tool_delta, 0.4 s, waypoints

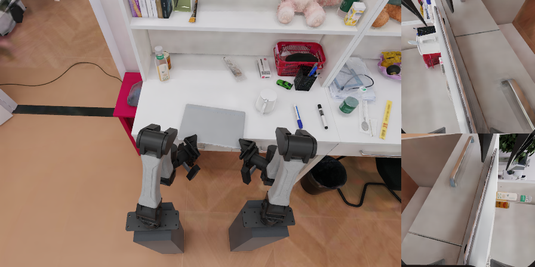R 193 949 501, -72 33 61, -24 -94 23, 63. L -38 940 522, 70 33 64, -34 94 -11, 62. Camera 959, 0 86 51, 100 0 0

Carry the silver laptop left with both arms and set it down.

R494508516494503492499 L509504510503510497499
